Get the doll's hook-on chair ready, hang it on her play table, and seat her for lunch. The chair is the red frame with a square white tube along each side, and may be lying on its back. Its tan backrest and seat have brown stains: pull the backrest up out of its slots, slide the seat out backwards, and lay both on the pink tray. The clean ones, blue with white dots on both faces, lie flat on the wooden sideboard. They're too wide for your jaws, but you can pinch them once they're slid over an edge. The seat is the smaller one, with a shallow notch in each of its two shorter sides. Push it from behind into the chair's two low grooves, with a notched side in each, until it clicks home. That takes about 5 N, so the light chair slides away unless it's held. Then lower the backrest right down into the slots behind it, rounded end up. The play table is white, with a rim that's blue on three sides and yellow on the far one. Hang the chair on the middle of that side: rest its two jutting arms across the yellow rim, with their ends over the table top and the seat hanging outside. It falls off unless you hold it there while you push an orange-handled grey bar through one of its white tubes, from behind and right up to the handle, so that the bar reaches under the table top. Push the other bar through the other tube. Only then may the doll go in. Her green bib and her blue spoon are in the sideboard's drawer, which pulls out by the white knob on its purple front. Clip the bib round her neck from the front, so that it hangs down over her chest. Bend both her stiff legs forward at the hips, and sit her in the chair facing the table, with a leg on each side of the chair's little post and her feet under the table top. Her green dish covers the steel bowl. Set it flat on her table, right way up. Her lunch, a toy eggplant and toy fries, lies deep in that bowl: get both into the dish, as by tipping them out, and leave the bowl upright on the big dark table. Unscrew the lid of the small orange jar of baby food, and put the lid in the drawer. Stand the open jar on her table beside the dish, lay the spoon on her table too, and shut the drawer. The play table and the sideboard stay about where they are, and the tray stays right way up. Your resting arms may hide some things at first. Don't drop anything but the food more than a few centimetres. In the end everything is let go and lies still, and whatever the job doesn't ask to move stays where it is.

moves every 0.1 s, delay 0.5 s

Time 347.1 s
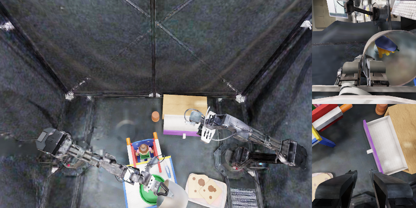C564 R551745326467593513460499408019 L514730252589524462477597508005

L490501504496500491496
L491501504496500491496
L491501504497500492496
L492502504497500492496
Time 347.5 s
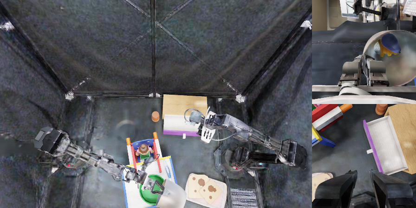C564 R551745326467593513460499408019 L511730253592511462490599503005

L492502503497500493496
L493502503497500493496
L493504503497500493496
L493505503497500493496
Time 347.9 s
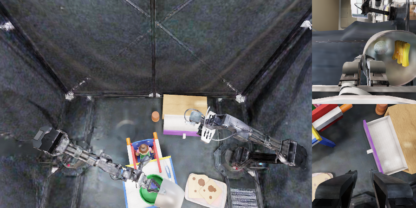C564 R551745326467593513460499408019 L507730255592496462503600498005

L493507502497500493496
L492510504496500492496
L491512504496500490496
L491513504496500491496
